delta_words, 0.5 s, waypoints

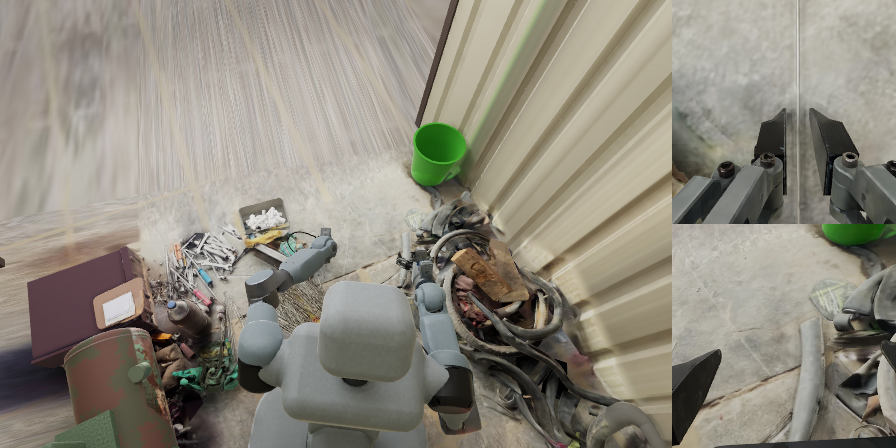R 340 1392 635, -1 57 82, 100 -2 3, 101. L -5 1614 719, 3 94 34, 100 -1 -6, 15. Camera 1625, 2 88 48, 100 -2 0

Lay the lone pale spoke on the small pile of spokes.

L right 3 away 3 tipaway 0 close 1
